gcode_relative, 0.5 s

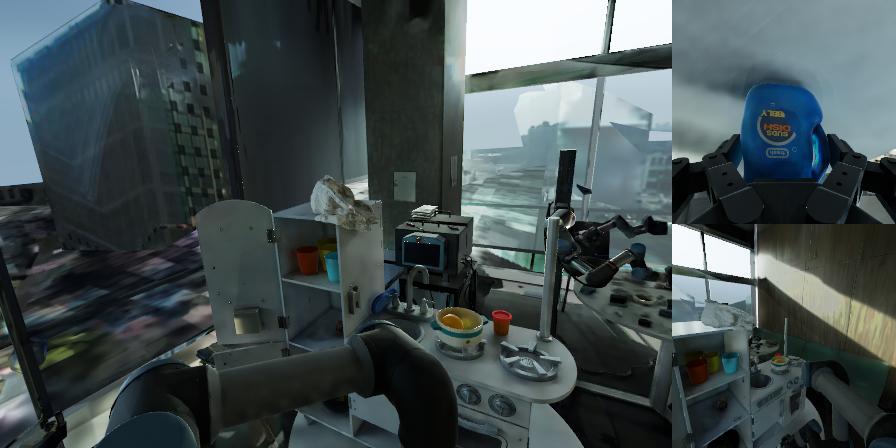R 531 64 -393, 40 58 -71, -82 57 0, 72. Camera -84 -367 585, 77 60 -24, 60 -80 -7

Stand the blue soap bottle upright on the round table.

G91 G1 X-0.6 Y0.5 Z-1.7 A0.0 B0.0 C0.0 S37.9
